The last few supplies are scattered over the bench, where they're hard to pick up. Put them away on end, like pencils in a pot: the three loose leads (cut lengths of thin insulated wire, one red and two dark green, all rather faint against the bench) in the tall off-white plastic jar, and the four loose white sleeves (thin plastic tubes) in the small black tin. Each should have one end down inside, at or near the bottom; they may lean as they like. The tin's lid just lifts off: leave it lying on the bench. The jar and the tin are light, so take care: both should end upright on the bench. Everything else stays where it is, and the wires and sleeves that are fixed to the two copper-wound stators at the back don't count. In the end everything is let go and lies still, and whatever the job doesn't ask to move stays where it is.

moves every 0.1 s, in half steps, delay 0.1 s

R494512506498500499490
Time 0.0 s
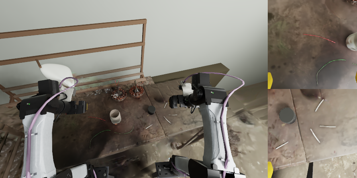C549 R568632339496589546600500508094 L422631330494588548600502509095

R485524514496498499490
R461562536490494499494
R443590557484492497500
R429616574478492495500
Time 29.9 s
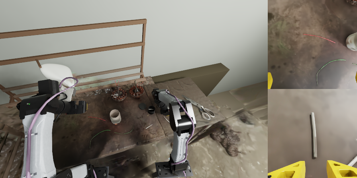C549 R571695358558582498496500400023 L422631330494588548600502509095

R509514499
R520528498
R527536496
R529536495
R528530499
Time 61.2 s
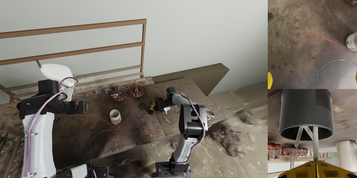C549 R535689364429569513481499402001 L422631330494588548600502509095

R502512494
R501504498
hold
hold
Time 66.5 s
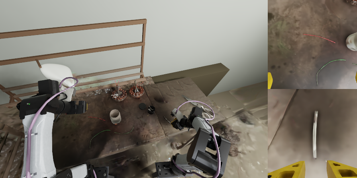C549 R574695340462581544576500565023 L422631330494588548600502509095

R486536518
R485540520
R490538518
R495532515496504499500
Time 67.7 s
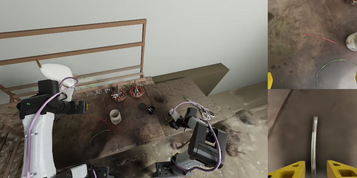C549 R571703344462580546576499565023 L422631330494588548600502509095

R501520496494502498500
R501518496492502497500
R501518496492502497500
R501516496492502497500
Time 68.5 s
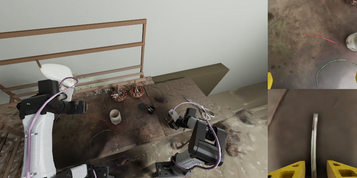C549 R571704344462581544576500565023 L422631330494588548600502509095

R503504499499500497477
R503504499498500499477
R499504496497500501493
R497502495
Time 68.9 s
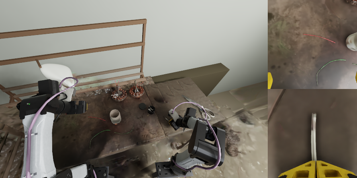C549 R572705345463581545577499564001 L422631330494588548600502509095

R497502495
R497502495
R497488495
R495474496
R488442504496484486500
R482414515497470470500
R476394528501456454500
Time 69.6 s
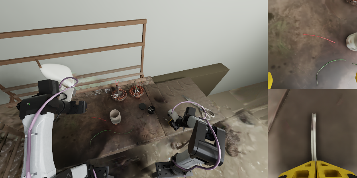C549 R570701344464585538573501569001 L422631330494588548600502509095

R477396530500450448500
R477416520495448444500
R477430513492448442500
R479440514492448442500
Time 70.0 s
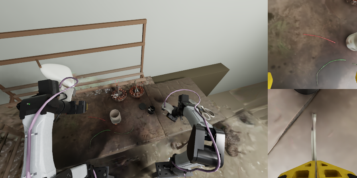C549 R564688351476592532552485584001 L422631330494588548600502509095

R482448517490448442500
R484452518490448440500
R482452522492446441500
R484454524493446439500
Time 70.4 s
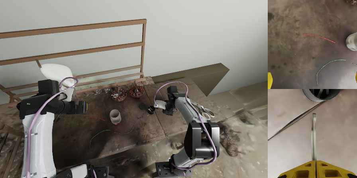C549 R558681355495597523521479595001 L422631330494588548600502509095

R485456527493446439500
R484462529493446439500
R484464530493446439500
R486468531493444439500
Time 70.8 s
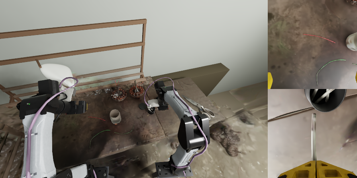C549 R550677361519596521483482597001 L422631330494588548600502509095

R484470535495444439500
R484478535494446441500
R484484535495448444500
R489492532497456453500
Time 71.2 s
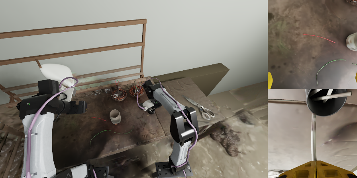C549 R545677366538589525453495588001 L422631330494588548600502509095

R495496528499464460500
R500490525503476472500
R503486524506484483500
R502484520508490490500
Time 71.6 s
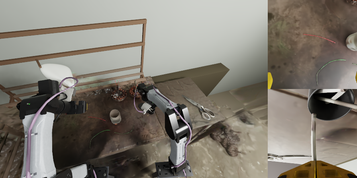C549 R543679367548583528441507580001 L422631330494588548600502509095

R503484516506494494500
R502484513506496496500
R501486511505496497500
R501486511505496497500
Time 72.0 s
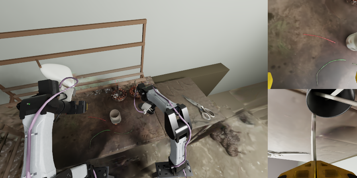C549 R544678368549582529440507580001 L422631330494588548600502509095

R501486511505498497500
R501486509
R499488508
R499492504
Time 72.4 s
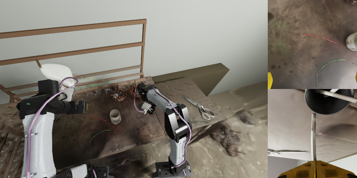C549 R544677369549581531439507579001 L422631330494588548600502509095

R499494502
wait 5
R499516504
R497532508502498501500
R497534508
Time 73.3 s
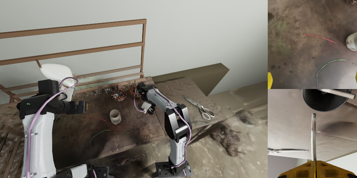C549 R544677370549581532439505579001 L422631330494588548600502509095

R497544501
R497544497
R496546492
R497546491
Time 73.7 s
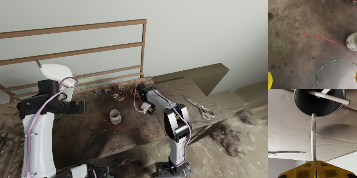C549 R543680371548581534439504579001 L422631330494588548600502509095

R499542491
R498538493
R501538492
R499538491
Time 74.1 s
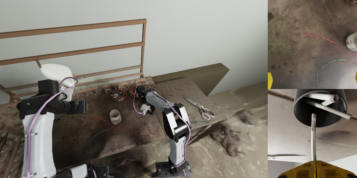C549 R542684370548581534438504578001 L422631330494588548600502509095

R501534490
R503528492
R504522493
R504520493
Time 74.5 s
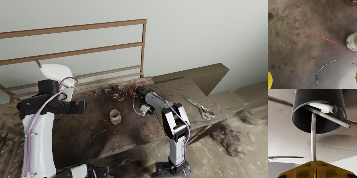C549 R541686370548581534437504578001 L422631330494588548600502509095

R505520491
R505520491
R505518491
R504512495
R503506499
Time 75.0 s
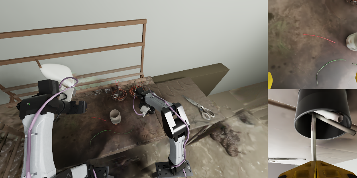C549 R542688369549581532438506578001 L422631330494588548600502509095

hold
hold
hold
hold
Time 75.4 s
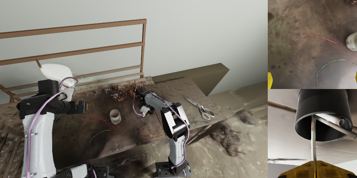C549 R542688369549581533438505579001 L422631330494588548600502509095

R501498498500500500523
R501498498500500500523
R500498500500500500516
hold
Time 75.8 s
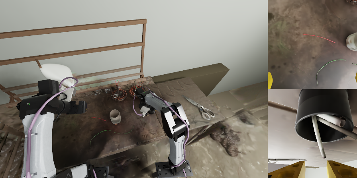C549 R542688369549581533438506579023 L422631330494588548600502509095

hold
hold
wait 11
R497482497
R493466496
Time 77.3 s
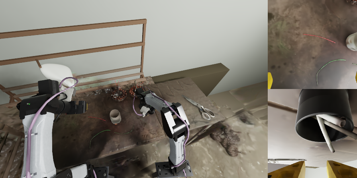C549 R542688369549581532439506579023 L422631330494588548600502509095

R471462474486500516500
R449462451474498534500
R425472422460496550500
R411482401451494560500
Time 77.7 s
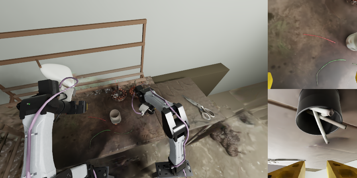C549 R538684368543586528438506578023 L422631330494588548600502509095

R399486386446494567500
R391484384445494570500
R387484383445496570500
R383482381446496573500
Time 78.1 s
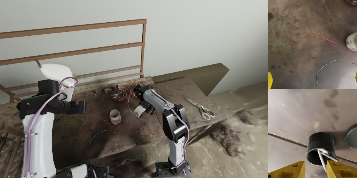C549 R524684353515599504434507575023 L422631330494588548600502509095

R380478380446496573500
R378476378446496573500
R385478378447496571500
R388480381446496567500
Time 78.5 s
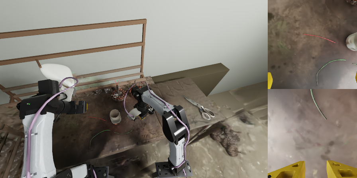C549 R510683340489598483431504572023 L422631330494588548600502509095

R404476401455498559500
R414472421465498554500
R438474446475500542500
R455474464483502532500
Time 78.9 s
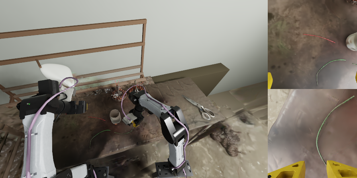C549 R497684326468587462429504570023 L422631330494588548600502509095

R468472477492502525500
R477476482494502519500
R482478484494502517500
R484478484495502515500
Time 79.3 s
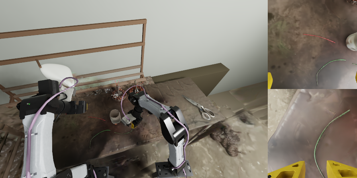C549 R495683325464585461429502570023 L422631330494588548600502509095

R486478485496502513500
R486478485496502513500
R487480487496502511500
R490486491497500509500
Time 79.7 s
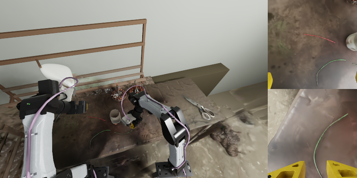C549 R494681324461583460429501570023 L422631330494588548600502509095

R494494494
R497500497
hold
hold
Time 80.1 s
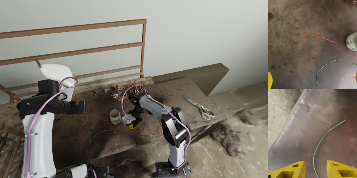C549 R493680323458581459429499571023 L422631330494588548600502509095

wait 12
R503532503
R507562504
R510588508501496498500
R506574513
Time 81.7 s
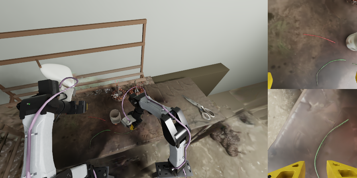C549 R494686321459581458428500570023 L422631330494588548600502509095

R503576518
R504572518
R507572517
R509566518
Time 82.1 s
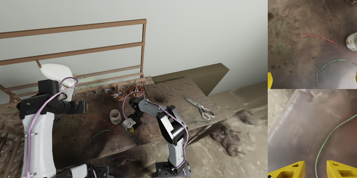C549 R494694322459581458427499568023 L422631330494588548600502509095

R508558515501500498500
R508548513
R509542511
R510534509
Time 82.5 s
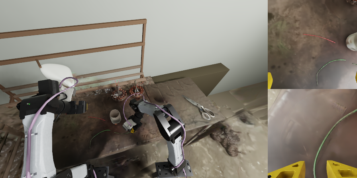C549 R494700323459581458427498568023 L422631330494588548600502509095

R508534507
R509536505
R509538503497500495500
R509540503497500495500
